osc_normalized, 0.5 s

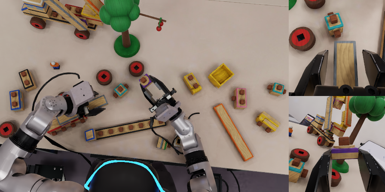R 341 -17 111, 66 72 24, 58 -68 45, 31. L 281 125 72, 34 -64 -69, -88 -48 2, 48. Camera 75 -31 917, 27 2 -96, 9 -100 0

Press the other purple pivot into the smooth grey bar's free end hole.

[0.000, 0.000, 0.000, 0.000, 0.000, 0.000, 1.00, 0.007, -0.016, -0.017, 0.002, -0.004, 0.004, 0.86]
